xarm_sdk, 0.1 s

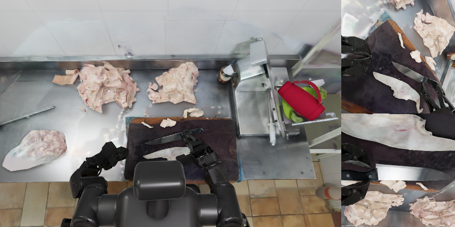R 364 -125 94, 65 35 -68, 66 20 73, 31. L 269 176 138, 43 -52 -74, -77 -64 0, 0. Camera 28 -32 1343, 35 -1 -94, -1 -100 1
right.set_servo_cartesian([364.4, -125.2, 93.6, 133.0, -5.7, 112.9])
right.set_gripper_position(282)
left.set_servo_cartesian([269.0, 176.5, 138.0, 179.7, -42.0, -49.9])
left.set_gripper_position(0)

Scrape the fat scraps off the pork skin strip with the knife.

right.set_servo_cartesian([371.1, -137.6, 94.0, 145.0, -9.1, 106.1])
right.set_gripper_position(0)
left.set_servo_cartesian([269.1, 176.5, 138.1, 179.7, -41.9, -49.9])
